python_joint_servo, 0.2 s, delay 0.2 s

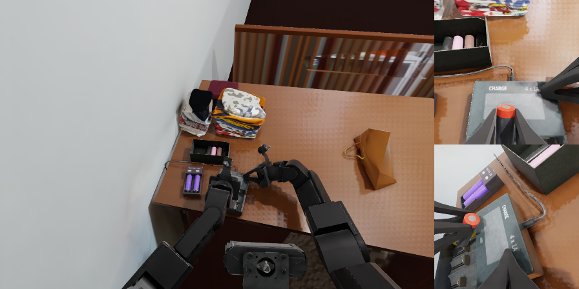R joints -39 7 17 -37 -53 57 56, 530 -27 44, 11 88 -46, 76 -37 -53, 0. L joints 18 -6 -37 89 12 25 -47, 505 38 66, 79 -18 -59, -21 -98 1, 18. Camera 0 48 871, 63 4 -77, 5 -100 -1
right.servo_j([-0.685, 0.114, 0.303, -0.653, -0.918, 0.990, 0.982])
right.gripper.move(0.000)
left.servo_j([0.320, -0.102, -0.652, 1.557, 0.202, 0.442, -0.819])
left.gripper.move(0.018)

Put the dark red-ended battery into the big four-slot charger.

right.servo_j([-0.660, 0.122, 0.308, -0.642, -0.907, 0.978, 0.983])
left.servo_j([0.317, -0.111, -0.658, 1.568, 0.197, 0.444, -0.818])
left.gripper.move(0.000)
